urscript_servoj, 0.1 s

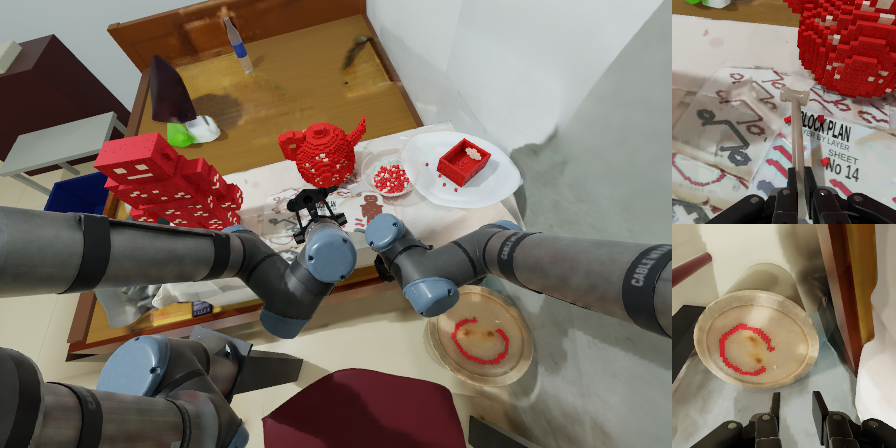R joints 129 -57 114 -130 -115 -55, 357 -87 -69, 6 -49 -87, 99 12 0, 29. L joints -114 -102 -143 -4 125 -57, 396 241 57, 51 39 -76, 62 -79 1, 10. Camera 121 27 654, 42 25 -88, 27 -95 -14
servoj([2.2451, -0.9894, 1.9823, -2.2734, -2.0045, -0.9617]) # right
rq_move(170) # right
servoj([-1.9983, -1.7815, -2.4967, -0.0672, 2.1796, -0.9873]) # left
rq_move(226) # left

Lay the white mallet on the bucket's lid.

servoj([2.2373, -0.9912, 1.8777, -2.1072, -1.9584, -0.8083]) # right
rq_move(169) # right
servoj([-1.9957, -1.7910, -2.5310, 0.0426, 2.1373, -0.8687]) # left
rq_move(255) # left
